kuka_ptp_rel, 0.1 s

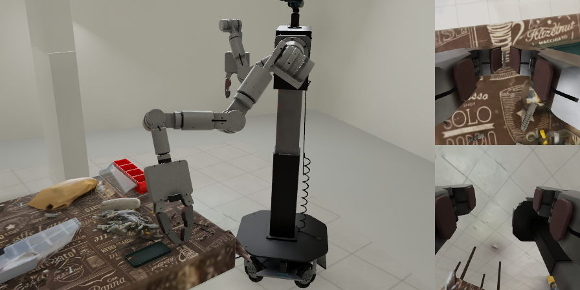R joints 154 -107 -62 -99 120 -143 -143, 353 -442 203, 0 2 -100, -100 3 0, 101. L joints -122 -57 76 -54 7 99 -99, 323 994 24, -27 33 -90, 77 64 0, 23. Torso joints 338. Base. Head 53 44. Camera -63 2254 864, 19 -92 -34, -98 -20 0

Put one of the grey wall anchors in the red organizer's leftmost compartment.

L: PTP_REL {A1 -0.02, A2 0.00, A3 -0.05, A4 -0.01, A5 0.00, A6 0.00, A7 0.00}
L: GRIP(23.3)
SET_base({forward 0.0, left 0.0, turn_left 0.09})
